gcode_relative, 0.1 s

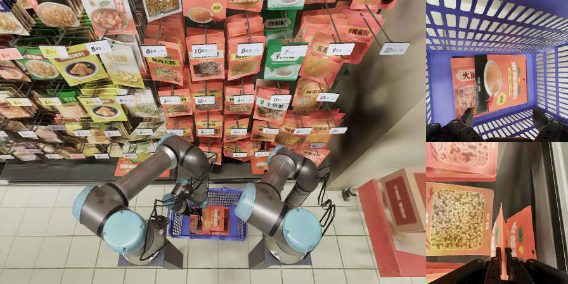R 532 -350 259, 95 -24 -20, -20 0 -98, 9. L 261 125 207, -5 -44 -90, -10 -89 45, 88. Camera -143 -10 1857, 50 1 -87, -1 -100 -2

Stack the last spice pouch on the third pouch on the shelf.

T1 G91 G1 X1.8 Y-0.3 Z-1.2 A-0.1 B2.6 C0.2 S0.0
T2 G91 G1 X0.0 Y0.0 Z0.0 A0.0 B0.0 C0.0 S87.4
